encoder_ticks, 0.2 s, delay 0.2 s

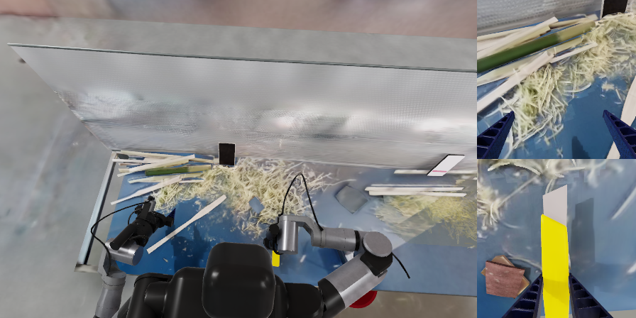R joints -66 -73 68 -142 -77 82 -1, 198 -193 56, 0 0 -100, -5 -100 0, 30. L joints 24 36 25 -142 55 60 97, 342 315 114, 77 -22 -59, -28 -96 -1, 103. Camera 75 -14 1197, 43 1 -90, 6 -100 2
1296,1214,2824,427,1170,2983,2038,30,2326,2458,2338,434,2675,2725,3155,103

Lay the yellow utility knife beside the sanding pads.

1382,1182,2849,434,1258,2936,1997,13,2326,2458,2338,434,2675,2725,3155,103
